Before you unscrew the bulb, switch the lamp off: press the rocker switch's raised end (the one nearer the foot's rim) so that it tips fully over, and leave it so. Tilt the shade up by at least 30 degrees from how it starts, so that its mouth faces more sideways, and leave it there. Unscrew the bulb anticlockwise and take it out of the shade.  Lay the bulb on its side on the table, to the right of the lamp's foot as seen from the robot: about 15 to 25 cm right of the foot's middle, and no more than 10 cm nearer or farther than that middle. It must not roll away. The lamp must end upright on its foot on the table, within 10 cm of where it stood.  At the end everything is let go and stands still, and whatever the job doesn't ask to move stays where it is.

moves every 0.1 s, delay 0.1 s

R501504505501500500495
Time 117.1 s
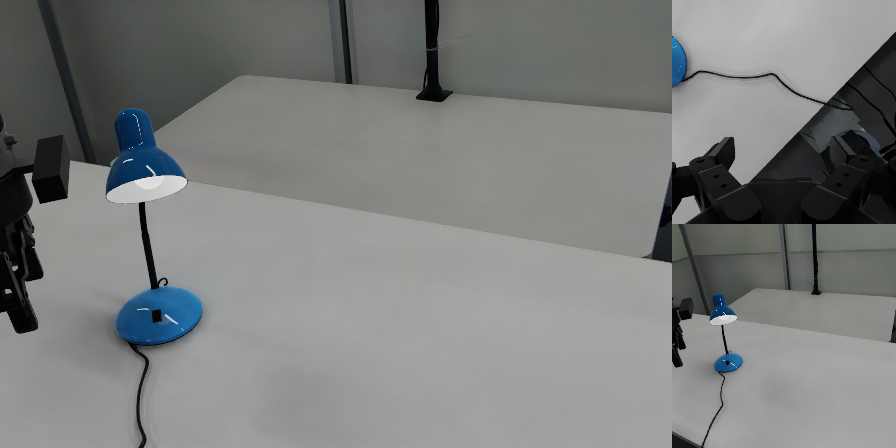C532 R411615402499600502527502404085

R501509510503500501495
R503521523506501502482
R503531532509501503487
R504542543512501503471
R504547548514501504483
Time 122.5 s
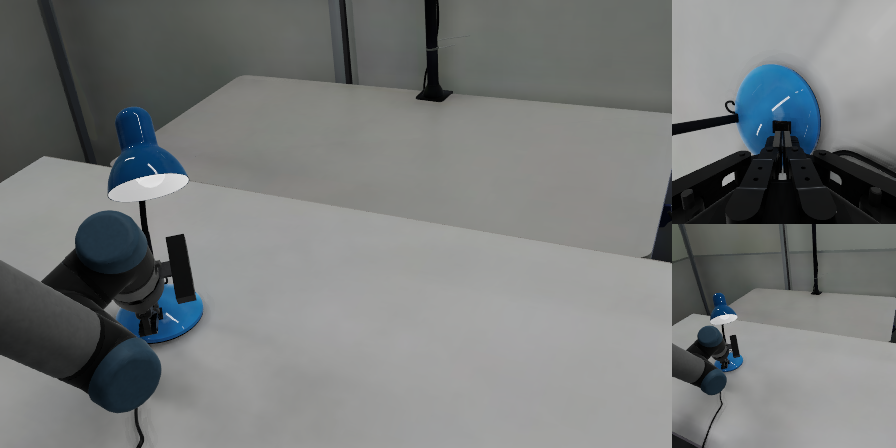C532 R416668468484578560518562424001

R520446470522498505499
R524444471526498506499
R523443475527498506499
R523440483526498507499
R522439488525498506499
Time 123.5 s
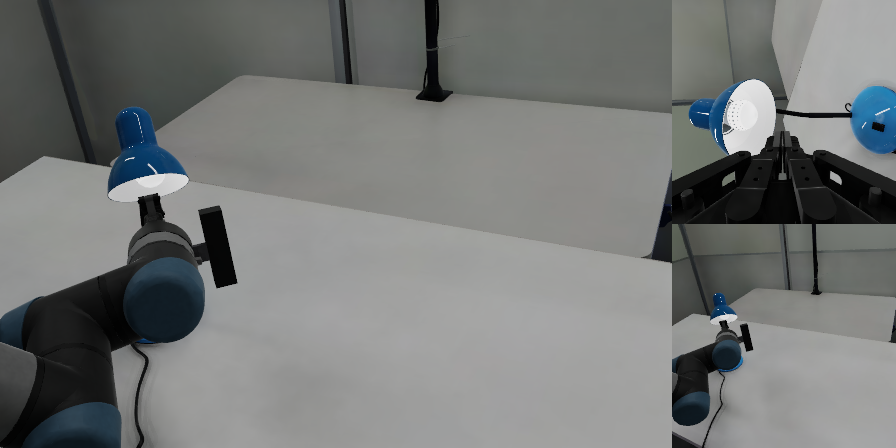C532 R431625455471526592507597475001

R502494500
R501498500
hold
hold
hold
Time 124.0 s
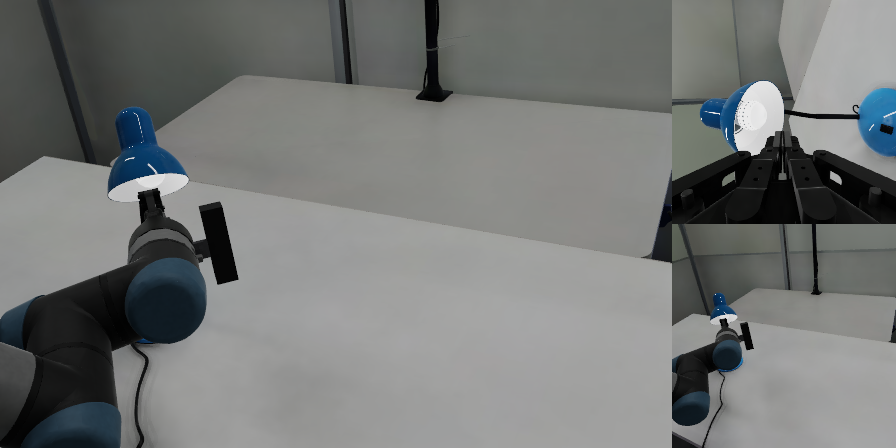C532 R432623455471524593506597477001

hold
R500499504
R499499507
R496500515
R493500521499500499499
R491498526
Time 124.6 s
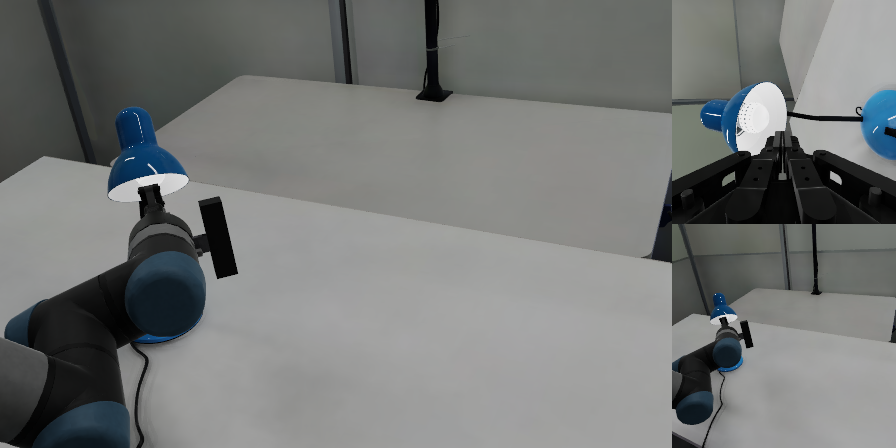C532 R431623460471524593507597477001

R491496527
R494487520
R497478512
R499471504
R499469502
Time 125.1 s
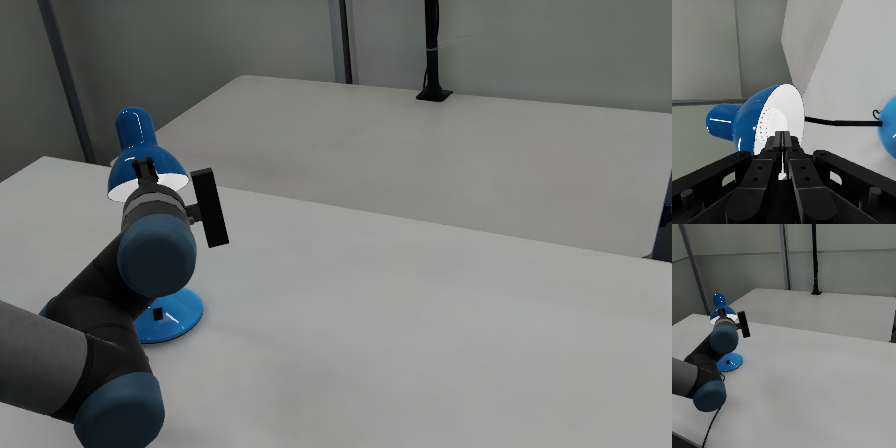C532 R428616467472525593507597476001

R499469503
R498468506
R497470510
R496470512
R495472514
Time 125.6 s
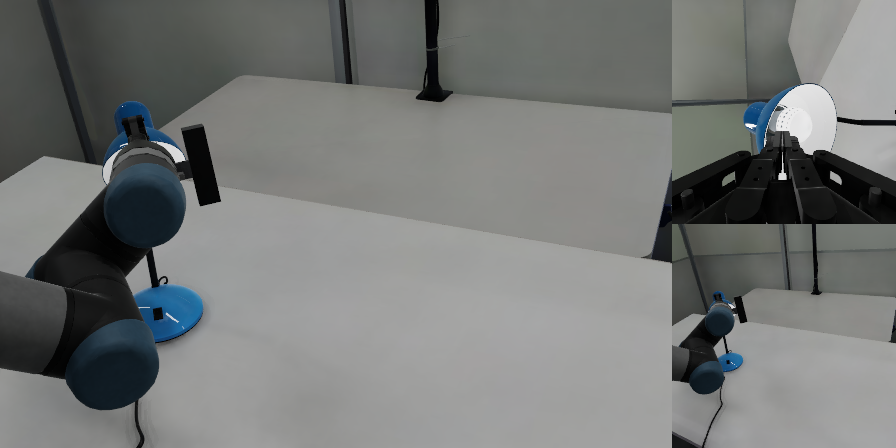C532 R428603470472525593507597476001

R494472516
R494475517
R494478518
R495484516
R495488514
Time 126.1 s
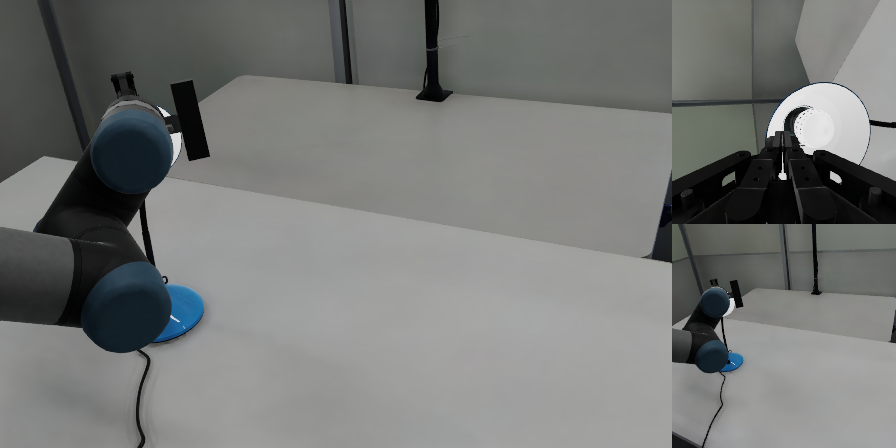C532 R426592478472525593507597476001

R497492509
R498495507
R499498504
R499500502
R500501498
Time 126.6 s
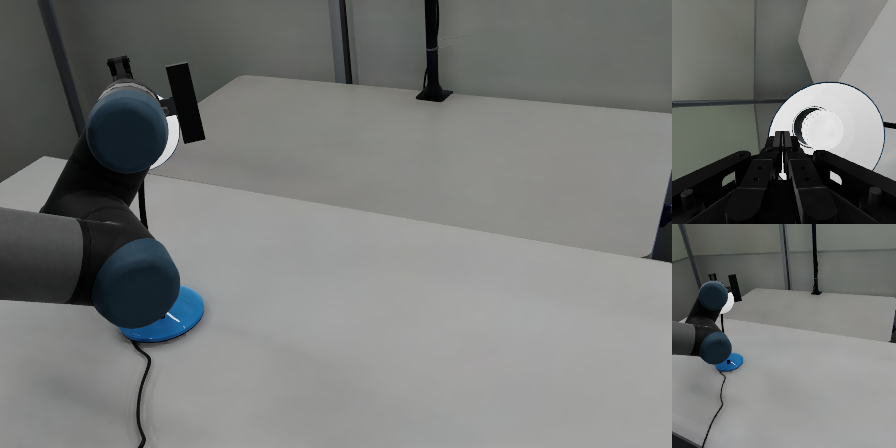C532 R425590480472525593507597476001

R502501494
R505504487501500501514
R507506482501499501500
R508513484502495503525
R508516489503492505513
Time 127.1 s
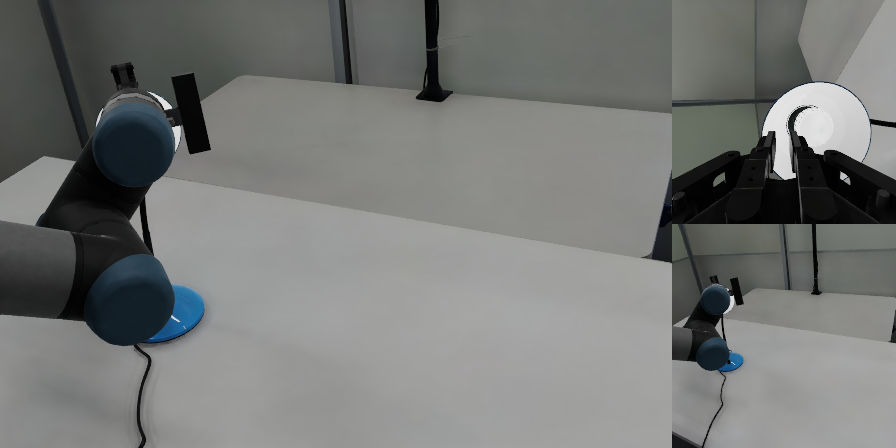C532 R427592475470523592507597478016

R505520496503492505531
R503520499502495504521
R501516501500497501526
R500511501500499501512
R500506501500500500506
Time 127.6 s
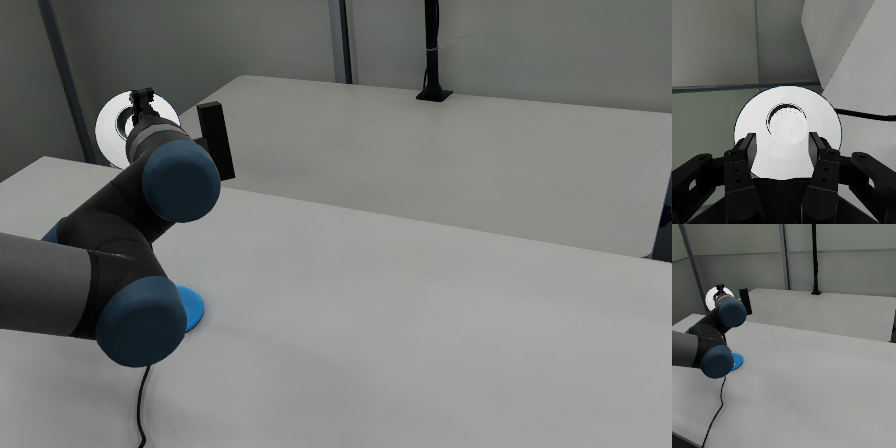C532 R429599474461519590504598481054

R500503500
hold
R499502500
hold
hold
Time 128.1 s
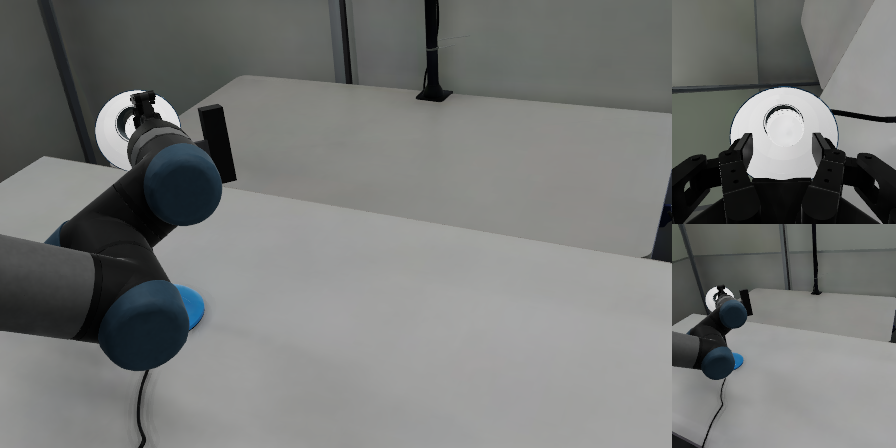C532 R429600474461519590503598481054

hold
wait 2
R499501502
R498501505500499500500
R497503511
R496503515500498501500
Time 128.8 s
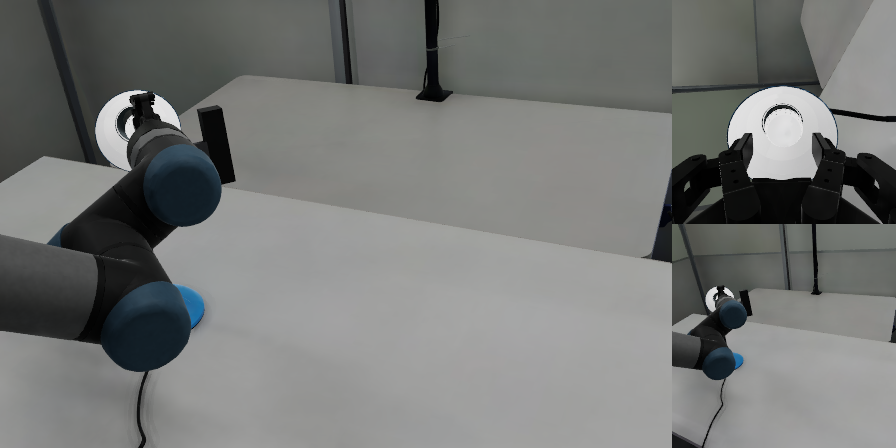C532 R428600476460519590503598481054

R494504518
R494503519
R494502517
R495501514500499500500
R497500509
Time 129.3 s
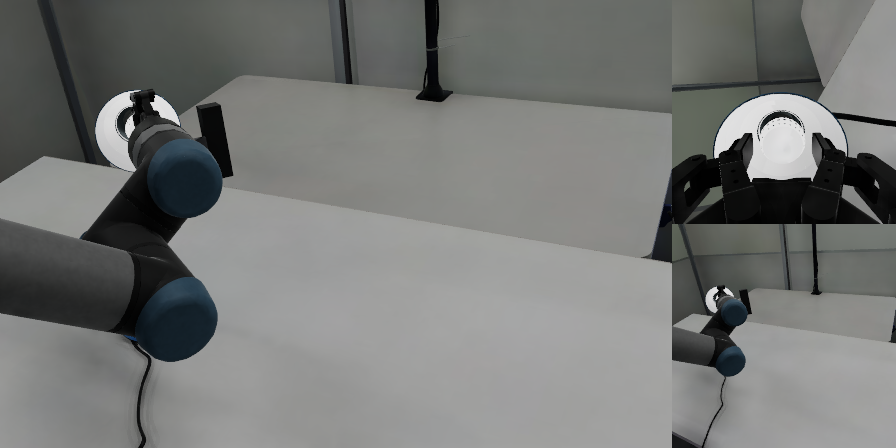C532 R425602483459519589502598481054

R499500506
R500500503
hold
hold
hold
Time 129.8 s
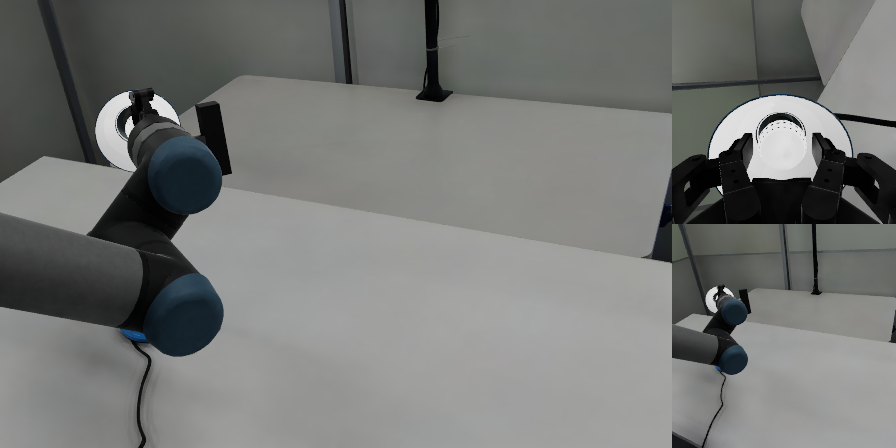C532 R425603484458519589502598481054

hold
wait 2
R500499500500500500460
R500499500500500500460
R500500500500500500460
R500499500501500499460
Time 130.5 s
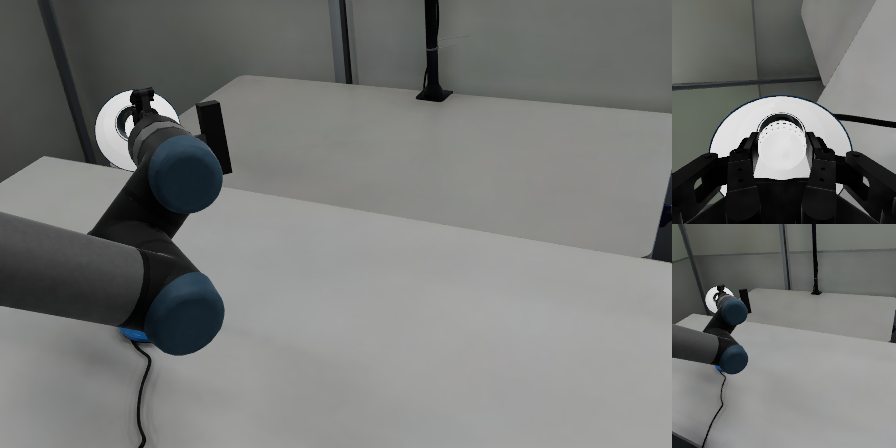C532 R425603485458519589502598481041

R500499500501500499460
R500500500500500500460
hold
hold
hold
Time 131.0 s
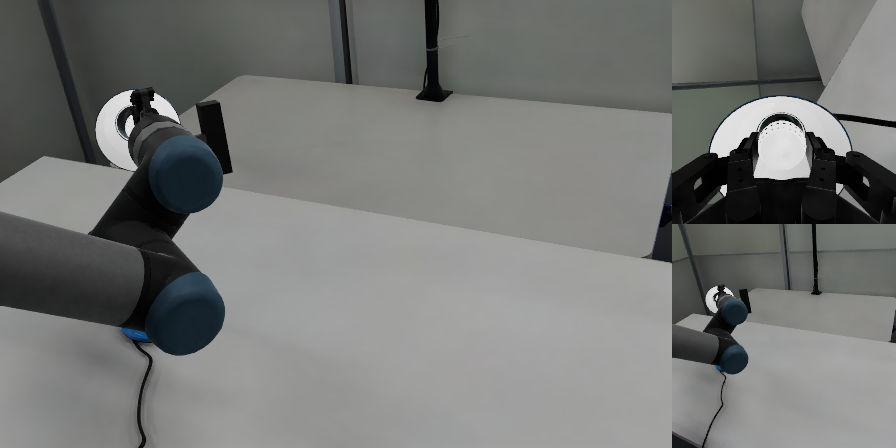C532 R425602485458518589503598481041

hold
R500500500504498491490
R500500500508496482490
R500500500515494468490
R500500500518492461490
R500500500521491455490
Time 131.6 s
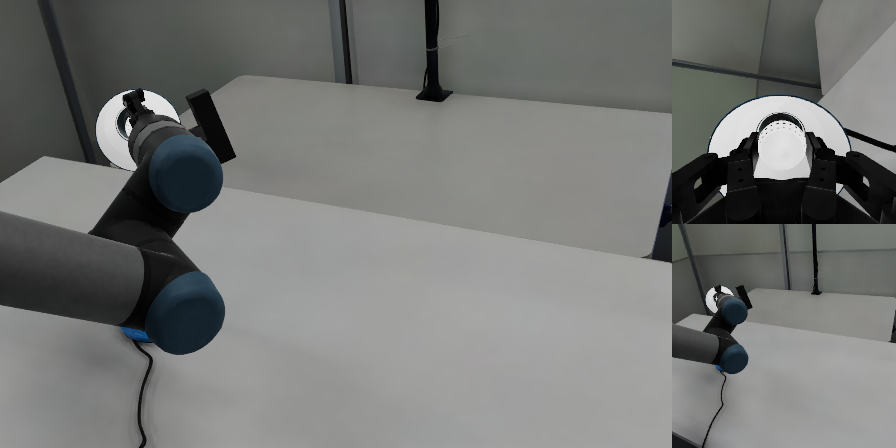C532 R425602485459518589536593497041

R500500500521491454490
R500500499522491454490
R500500498522491454490
R500500497521490455490
R502500496521491455490
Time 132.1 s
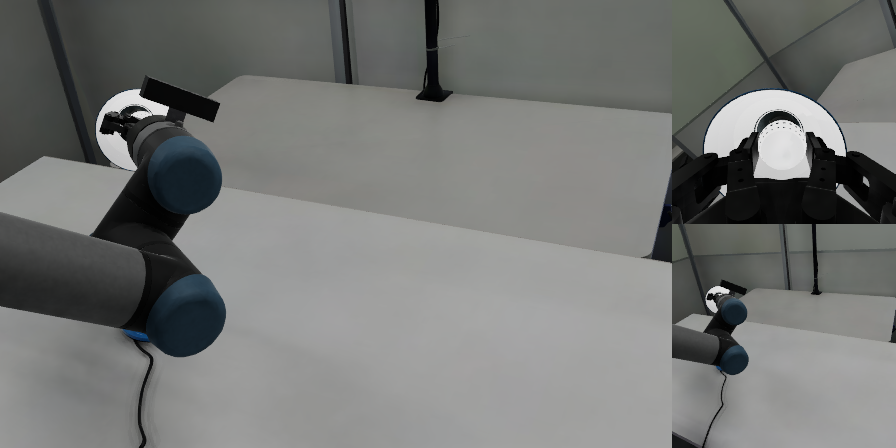C532 R425602484459518589586541531041

R503500495519491458490
R503499494519492459490
R503499491516493465490
R504498489515494468490
R507497485511496476490
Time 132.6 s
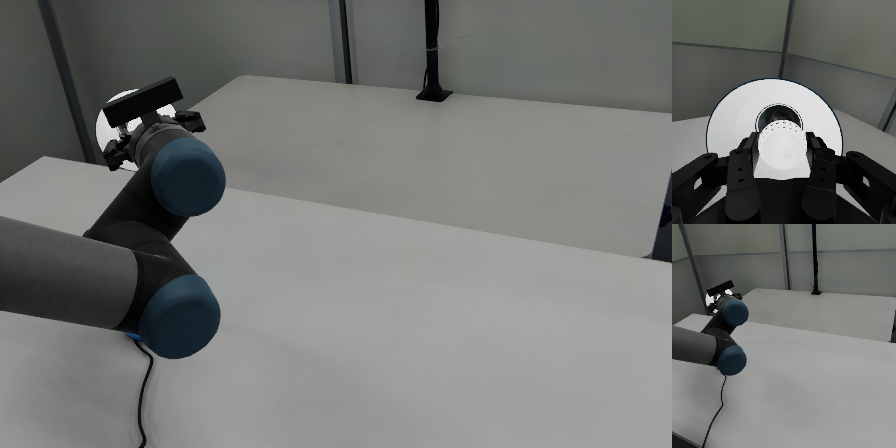C532 R426602482458518589586476545041

R508496482509496481490
R511495475506498489490
R513493470504498493490
R515492467502500497490
R515491466
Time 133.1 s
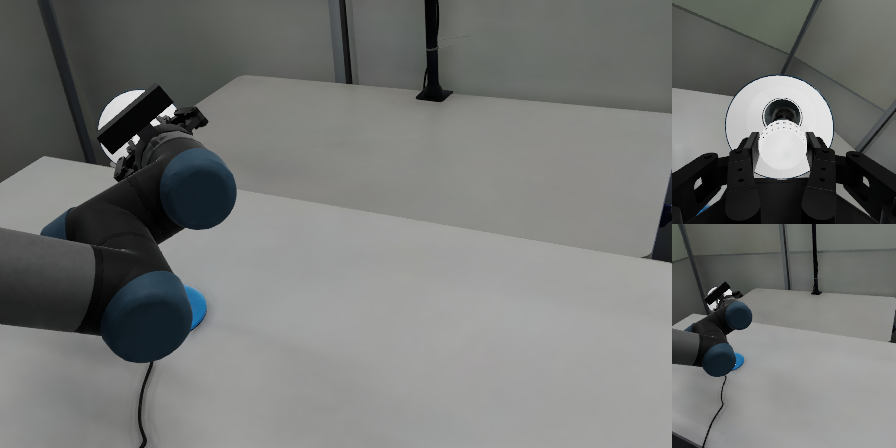C532 R431600471458518589578456546041

R513493472
R510493478
R506496489
R503497494
R501499499
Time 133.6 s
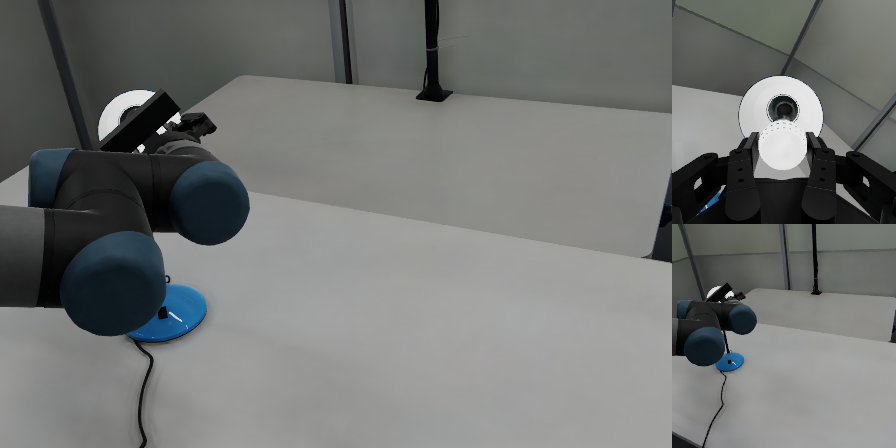C532 R435598463458517589578456545041

R501499499
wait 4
R503504498499500501490
R506510496498500502490
R515526491494501505490
R521538488492502507490
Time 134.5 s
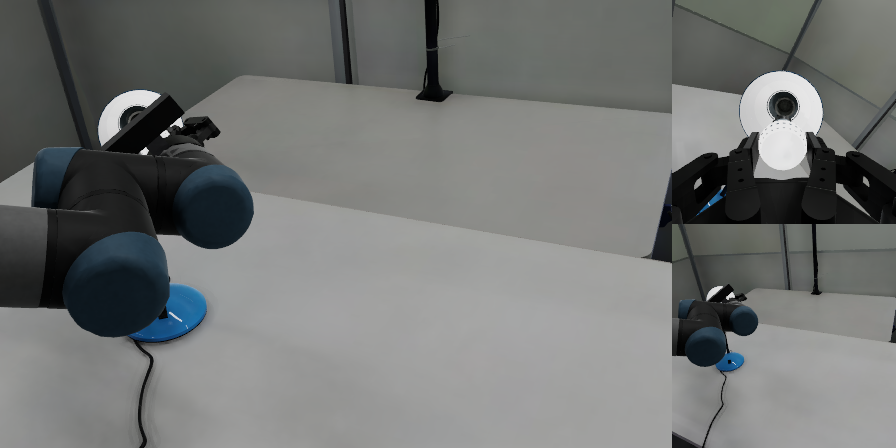C532 R437601461458519589579458546041

R526554489489503509490
R527562491489503510490
R525569497488503511490
R524570500489503511490
R520571505489502511490
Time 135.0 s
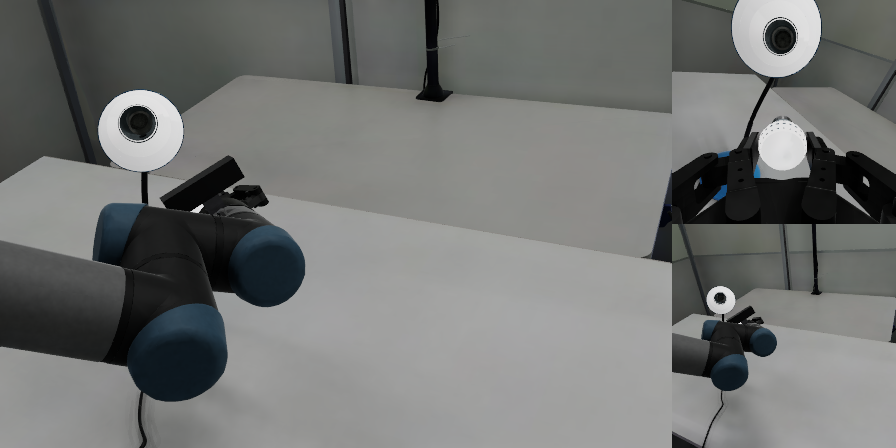C532 R449628458459528587585478547041

R518572506490502510490
R514572507491502509490
R512572507492502507490
R508569506494501506490
R506565505495501505490
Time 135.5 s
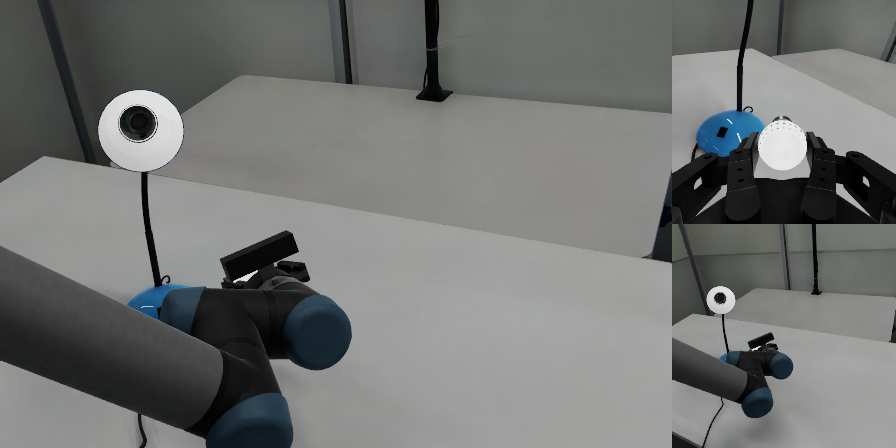C532 R456659461458535584588495547041

R503555503497500504490
R502547502498500502490
R500534501
R499526501
R498517501
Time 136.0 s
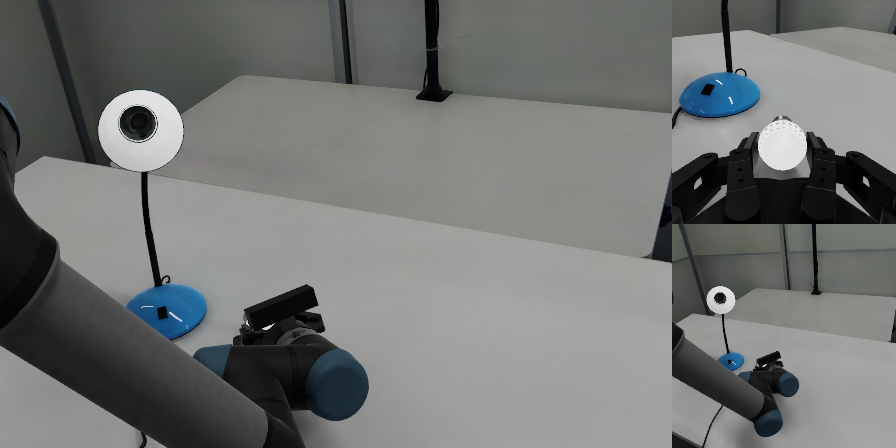C532 R458678461457536583589499546041

R498513501
R498509501
R498507501
R498506501
R498505501
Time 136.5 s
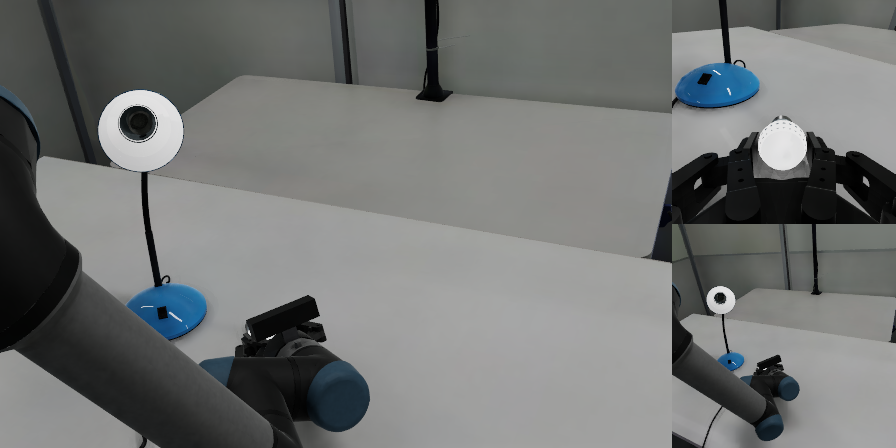C532 R457681461457536583589499546041

R498504501
R499503501
R499503500
R498503500
R498502500
R499502500
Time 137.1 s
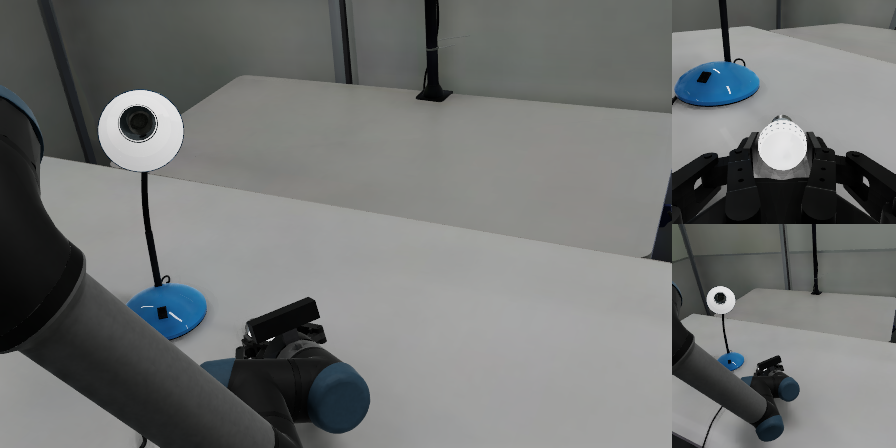C532 R457682461457536583589499546041

R499502500
hold
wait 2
R499501500500500501521
R499501500500500501521
R499501500500500500521
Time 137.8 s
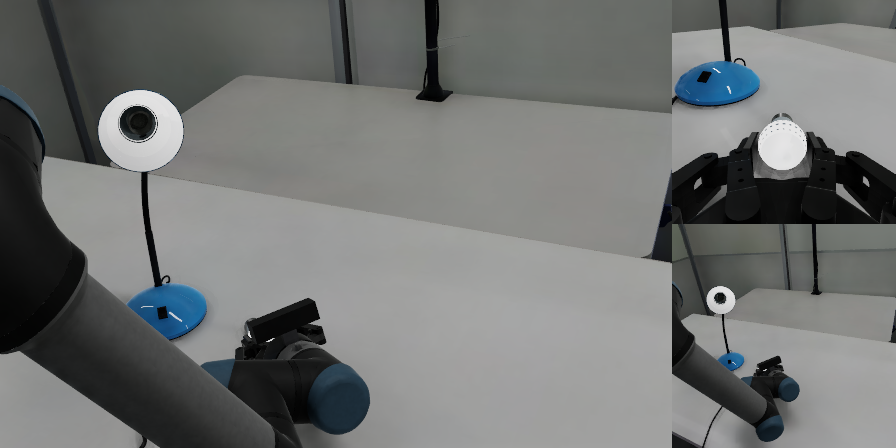C532 R457682461457535583589500546047

R500500500500500500515
hold
hold
hold
hold
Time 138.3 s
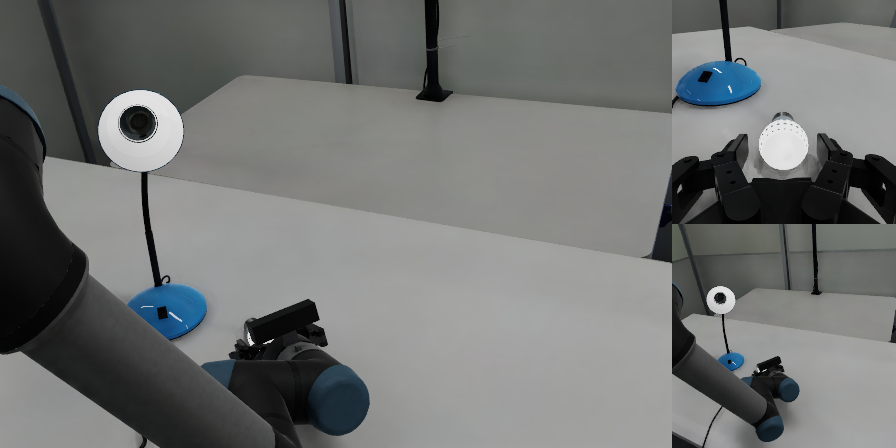C532 R457682461457535583589500546062

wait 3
R502496498
R503492495
R507482489
R510474484
R513465478
R514461475
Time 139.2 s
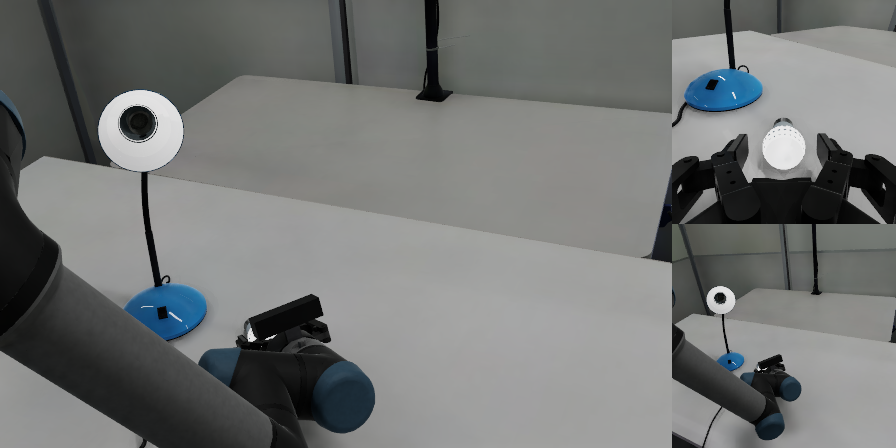C532 R459675456456535583589501546062

R514462475
R514465477
R510475484
R507482489
R503491495
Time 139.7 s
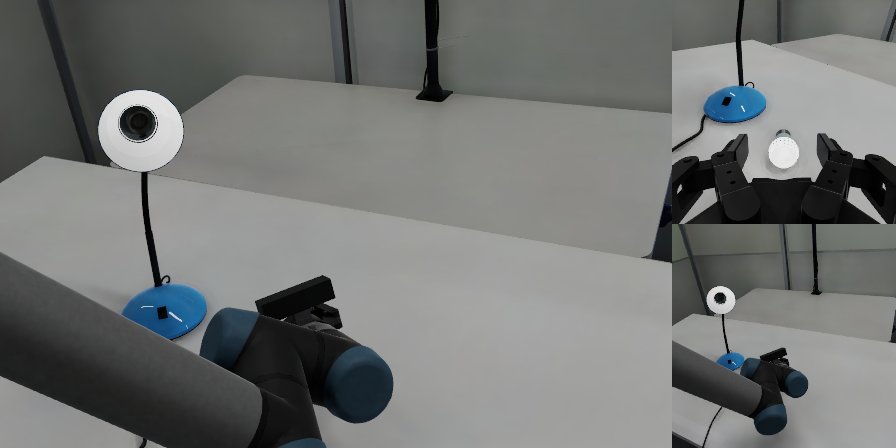C532 R464662448456535583589501546062

R503494497
R502497499
R501497500
R501497500
R501497500
hold
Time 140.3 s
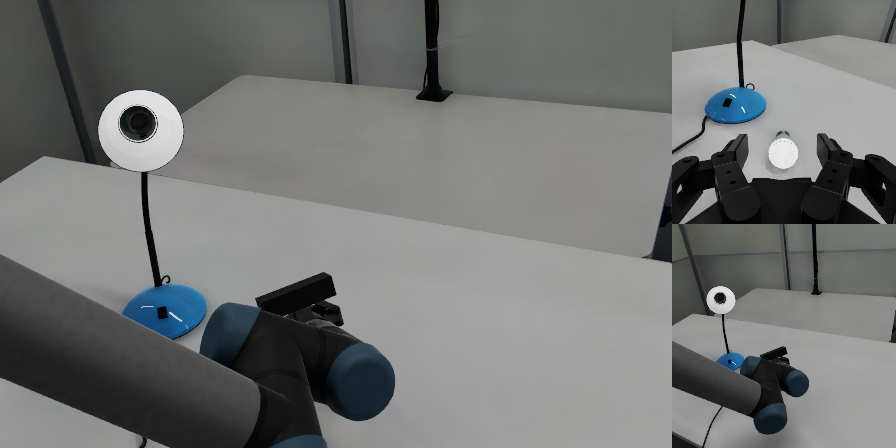C532 R465661447457535583589500546062

hold
hold
hold
hold
hold
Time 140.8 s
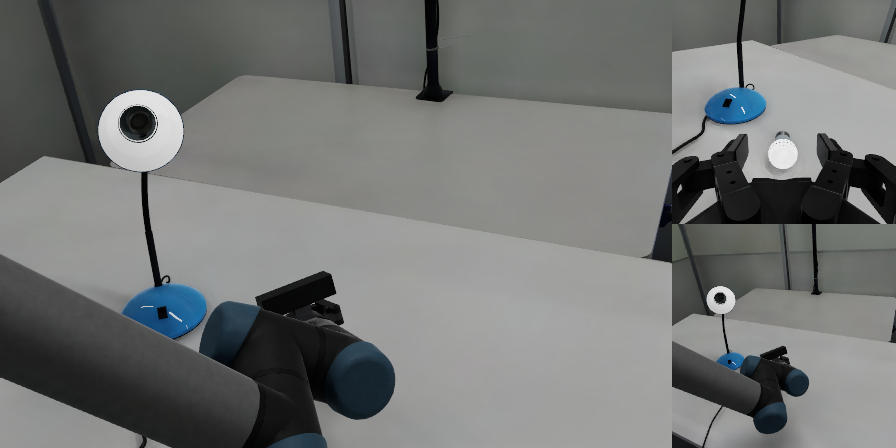C532 R465661447457535583589500546062

hold
hold
hold
hold
hold
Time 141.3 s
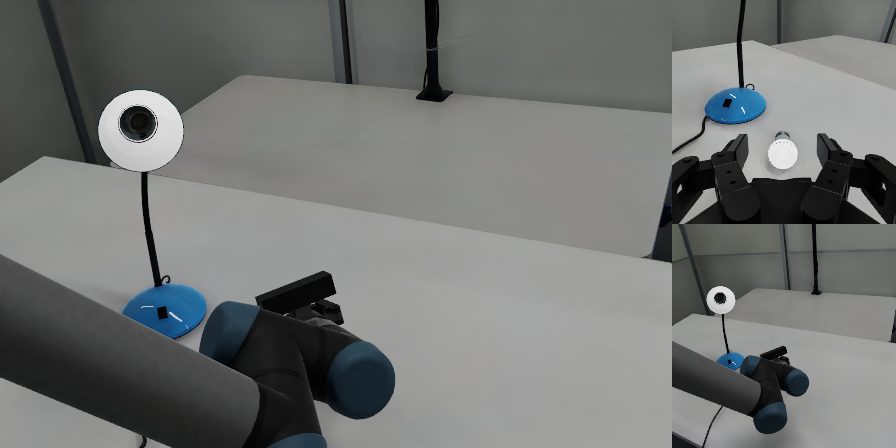C532 R465661447457535583589500546062

hold
hold
hold
hold
hold
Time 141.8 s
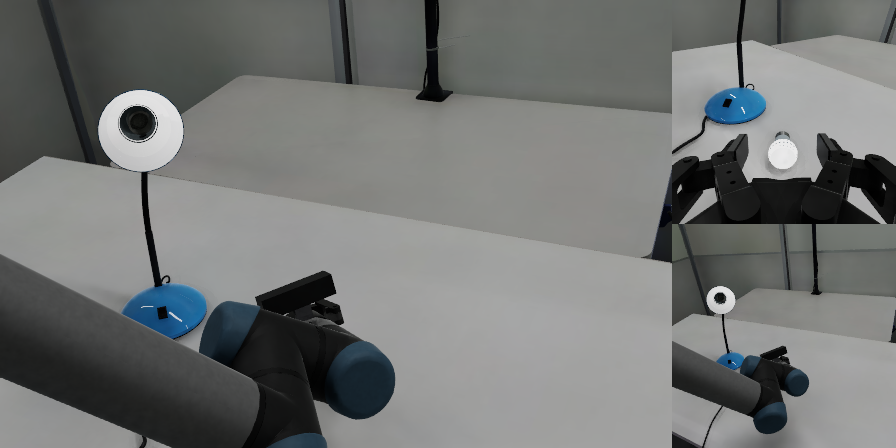C532 R465661447457535583589500546062

done
